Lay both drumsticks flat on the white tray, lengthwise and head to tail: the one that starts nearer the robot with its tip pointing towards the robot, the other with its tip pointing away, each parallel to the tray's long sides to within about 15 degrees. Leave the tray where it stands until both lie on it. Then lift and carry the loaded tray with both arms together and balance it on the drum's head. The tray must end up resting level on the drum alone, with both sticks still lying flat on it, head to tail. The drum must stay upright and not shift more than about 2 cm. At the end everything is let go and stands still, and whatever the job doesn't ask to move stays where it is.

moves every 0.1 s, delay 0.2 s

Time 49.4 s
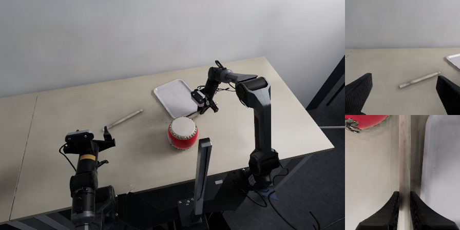C551 R535716427476596484447501585013 L427662364481527594598508517089

R492495518500522493490 L499504525477511509500
R490496517500523494490 L499506527478513507500
R488495517501524494490 L500507529478514506500
R488494517501524495490 L500510530479515505494
R488493517502524496490 L500512531479516504494
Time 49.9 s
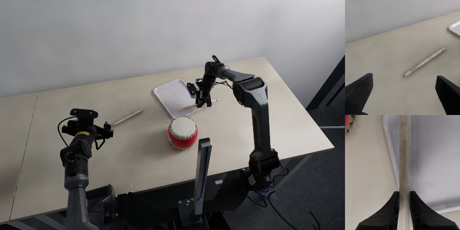C551 R532713435479597491475503597013 L426663374487554583597526498088

R488493517502524497490 L499516531480517503495
R488493517502524497490 L499518531481518503500
R487493518503525498490 L499521531482519501500
R487492517503525498490 L499524532482520500500
R486491517504525499490 L499526531484521498500
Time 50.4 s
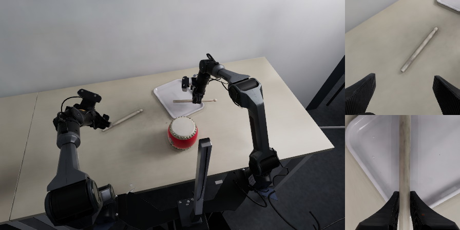C551 R527712442481598499510503599013 L425669387500576565591527468080

R486491517504525499490 L499528530485522497500
R485491517504525500490 L500531528486522496494
R485490518504524501490 L500533527487522495494
R485490517505524502490 L501532524489521493500
R487490515505522502490 L501529519491519493500
